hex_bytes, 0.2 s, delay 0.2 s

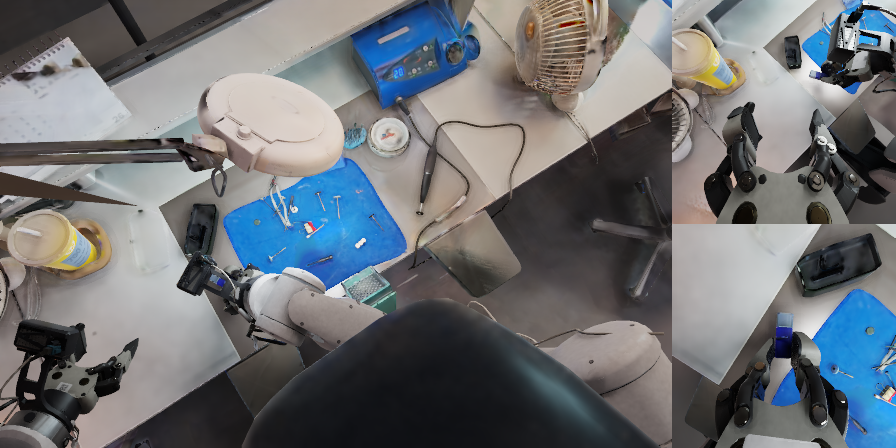R -206 894 140, -58 77 25, 41 1 91, 22. L -351 742 30, 15 64 75, 98 0 -19, 71. Camera 935, 0 96 28, 100 0 0

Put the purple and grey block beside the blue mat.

7CF8078447FA7FD7FFFFF80080080080080080067D
